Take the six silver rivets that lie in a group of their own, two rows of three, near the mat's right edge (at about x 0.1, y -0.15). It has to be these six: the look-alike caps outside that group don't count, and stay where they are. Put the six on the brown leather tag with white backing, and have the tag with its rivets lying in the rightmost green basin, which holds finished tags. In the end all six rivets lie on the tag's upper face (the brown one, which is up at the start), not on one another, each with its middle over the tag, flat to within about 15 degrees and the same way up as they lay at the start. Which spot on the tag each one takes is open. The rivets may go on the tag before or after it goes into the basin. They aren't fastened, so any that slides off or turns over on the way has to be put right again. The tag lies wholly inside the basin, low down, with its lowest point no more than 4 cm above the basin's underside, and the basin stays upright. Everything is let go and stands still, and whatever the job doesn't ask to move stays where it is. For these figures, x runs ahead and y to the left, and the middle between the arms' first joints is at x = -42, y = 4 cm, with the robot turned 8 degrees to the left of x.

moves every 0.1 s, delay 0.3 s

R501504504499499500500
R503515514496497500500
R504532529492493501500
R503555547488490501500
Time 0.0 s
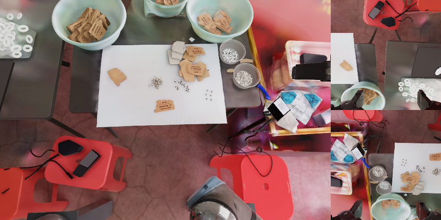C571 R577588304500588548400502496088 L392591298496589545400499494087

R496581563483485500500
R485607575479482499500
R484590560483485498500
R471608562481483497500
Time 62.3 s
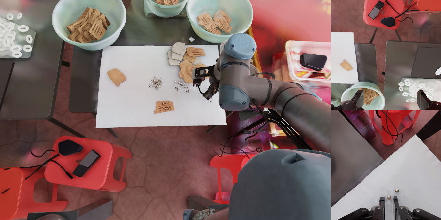C571 R552686332500600500434500424016 L392591298496589545400499494087

R500505499
R500505499
R500505498
R500505498
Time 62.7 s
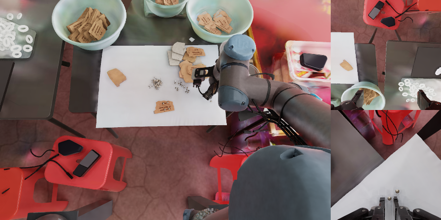C571 R552687332500600500434500424016 L392591298496589545400499494087

R500505498
R500505499
R500505499
R500504499
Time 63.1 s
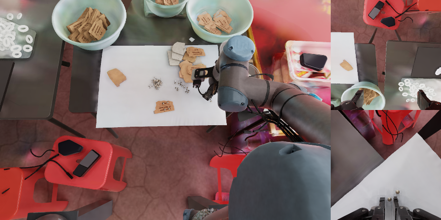C571 R552688332500600500434500424016 L392591298496589545400499494087

R500503499
R500502499
R500501499
hold
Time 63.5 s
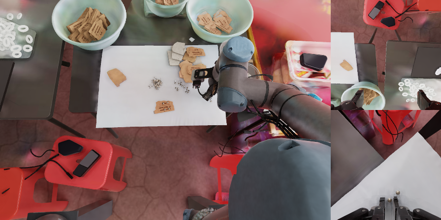C571 R552689332500600500434500424016 L392591298496589545400499494087

hold
R500501499500500500485
R500501499500500500485
R500500499500500500485
hold
R500500500500500500493
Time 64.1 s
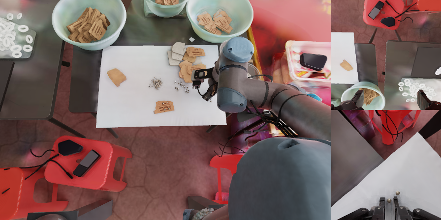C571 R552690332500600500434500425016 L392591298496589545400499494087

R500500500500500500495
R500494500500500500495
R500488500500500500495
R500482500
R500477501
R501478502
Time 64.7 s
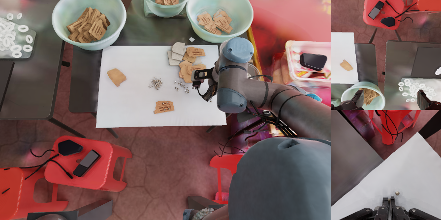C571 R552690331500600500434500425006 L392591298496589545400499494087

R501483502
R501488502
R500493502
R500495502
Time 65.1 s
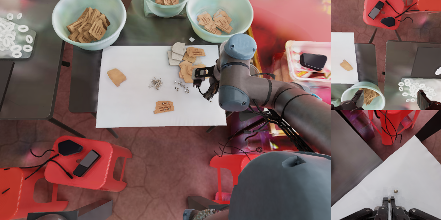C571 R552685331500600500434500425006 L392591298496589545400499494087

R500497502
hold
hold
hold
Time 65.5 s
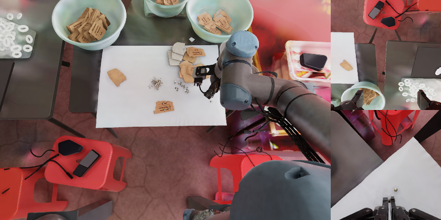C571 R552683332500600500434500425006 L392591298496589545400499494087

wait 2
R488501500500494500495
R457501499500479500495
R415501494500460500495
R375501485500440500495
R391501485499448500495
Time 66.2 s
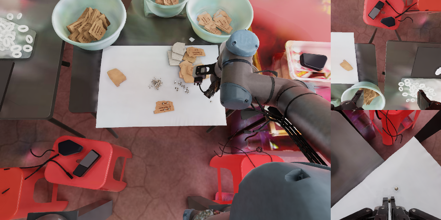C571 R548683332500600500439500421006 L392591298496589545400499494087

R377501473499441500495
R381501466499442500495
R396501465500449500495
R424501472500463500495
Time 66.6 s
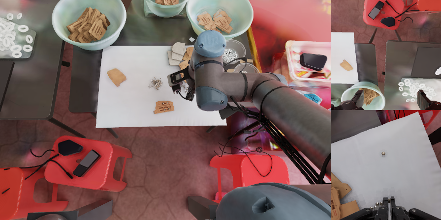C571 R520683329500600500481500402006 L392591298496589545400499494087

R453501481500477500495
R475501489500488500495
R488501495500494500495
R494501497
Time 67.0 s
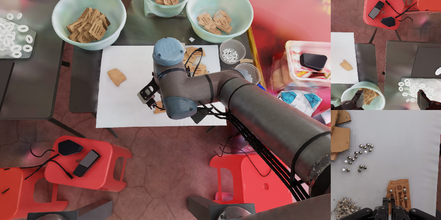C571 R501683323500600500514500401006 L392591298496589545400499494087

R498501499
hold
hold
R502500501
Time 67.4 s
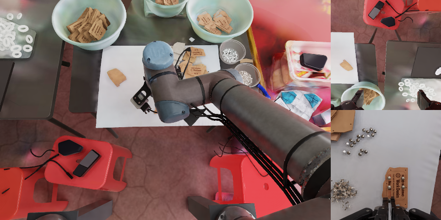C571 R497683322500600500519500402006 L392591298496589545400499494087

R502500501
R502500501
hold
hold
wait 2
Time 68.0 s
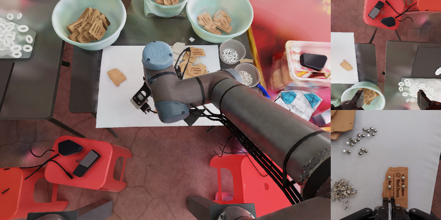C571 R498683322500600500519500402006 L392591298496589545400499494087

hold
R500502499
R499504499
R499506499
R499508499
R499508499
R499507499
R499506499
R500505499
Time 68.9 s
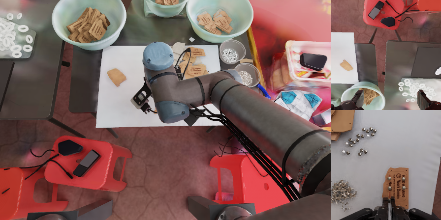C571 R498684322500600500519500402006 L392591298496589545400499494087

R500505499
R500505499
R500505499
R500505499
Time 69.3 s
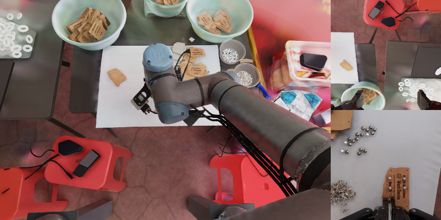C571 R498686322500600500519500402006 L392591298496589545400499494087

R500505499
R500505499
R499505499
R499505499
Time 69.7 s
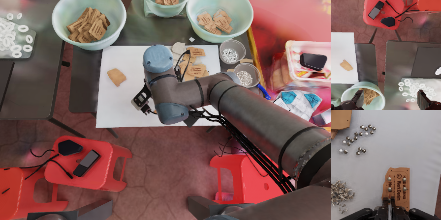C571 R498687322500600500519500402006 L392591298496589545400499494087

R499505499
R500505499
R500505499
R500504499
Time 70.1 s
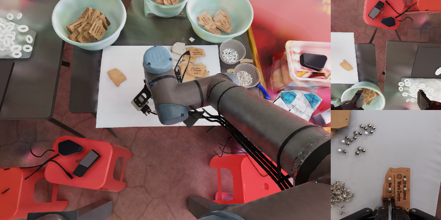C571 R498688322500600500519500402006 L392591298496589545400499494087

R500502500
hold
hold
hold
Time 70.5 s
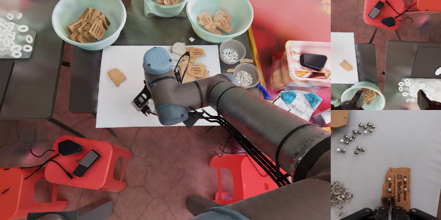C571 R498689322500600500519500402006 L392591298496589545400499494087

R500501500500500500514
R500501500500500500510
R500500500500500500510
R500500500500500500510
R500494499
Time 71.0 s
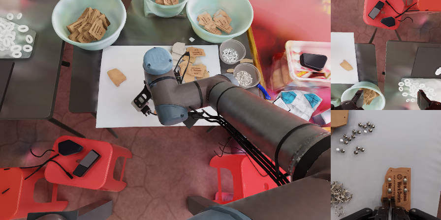C571 R498689322500600500519500402006 L392591298496589545400499494087

R500488499
R500482499
R499477500
R499481501
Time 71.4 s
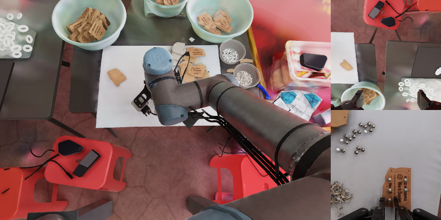C571 R498689322500600500519500402016 L392591298496589545400499494087

R499486501
R499491501
R499495501
R500497501
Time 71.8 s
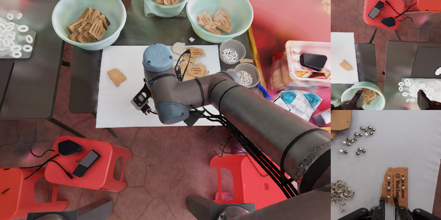C571 R498685321500600500519500402016 L392591298496589545400499494087

hold
hold
hold
hold
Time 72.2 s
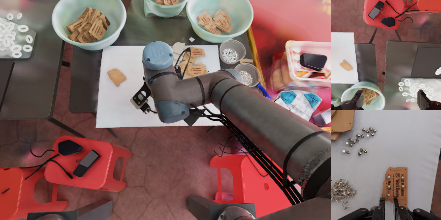C571 R498683322500600500519500402016 L392591298496589545400499494087

hold
R512501504500506500500
R545501513500521500500
R588501520499541500500
R629500523500560500500
R612500518500552500500
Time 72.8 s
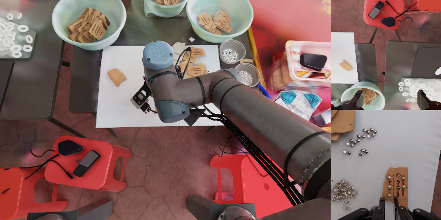C571 R499683322500600500516500401016 L392591298496589545400499494087

R626500510500559500500
R622500501500558500500
R606500497499551500500
R577500495499537500500
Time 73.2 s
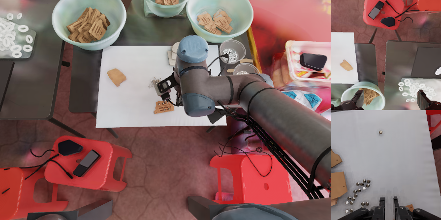C571 R530683328500600500467500405016 L392591298496589545400499494087

R548500495500523500500
R525500496500512500500
R512500497500506500500
R505500499
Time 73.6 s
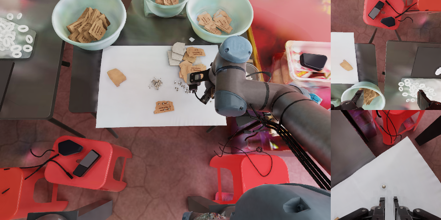C571 R550683327500600500438500421016 L392591298496589545400499494087

R502500499
hold
hold
hold
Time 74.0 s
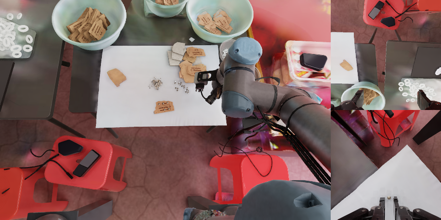C571 R553683326500600500434500425016 L392591298496589545400499494087

hold
R499503500
R499505500
R499507500
R499509499
R500509499
R500509499
R500508499
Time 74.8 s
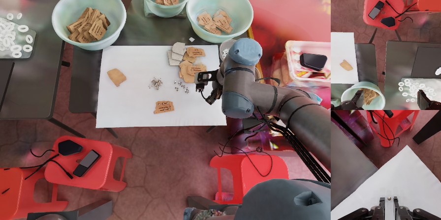C571 R553684326500600500434500425016 L392591298496589545400499494087

R500507500
R500506500
R500506500
R500506500
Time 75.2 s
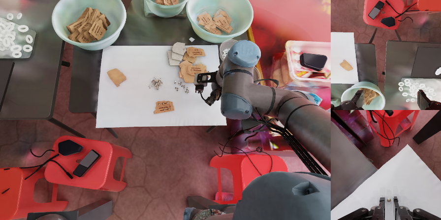C571 R553686326500600500434500425016 L392591298496589545400499494087

R500506500
R500506500
R500505500
R500505500
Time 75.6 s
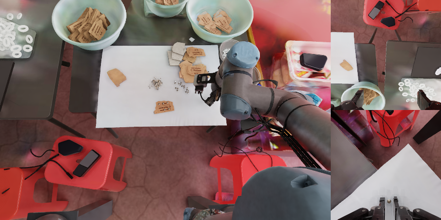C571 R553687326500600500434500425016 L392591298496589545400499494087

R500505500
R500505500
R500505500
R500505500
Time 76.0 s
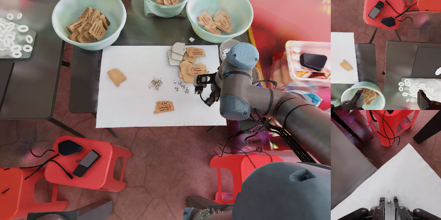C571 R553688326500600500434500425016 L392591298496589545400499494087

R500505500
R500504499
R500503499
R500502499
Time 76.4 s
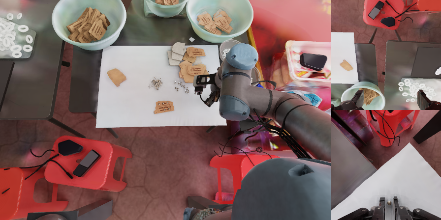C571 R553689326500600500434500425016 L392591298496589545400499494087

R500502500
hold
hold
hold
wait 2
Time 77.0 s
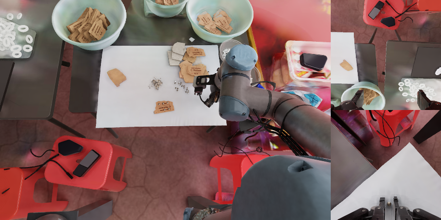C571 R553690326500600500434500425016 L392591298496589545400499494087

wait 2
R500500500500500500485
R500500500500500500485
R500500500500500500485
hold
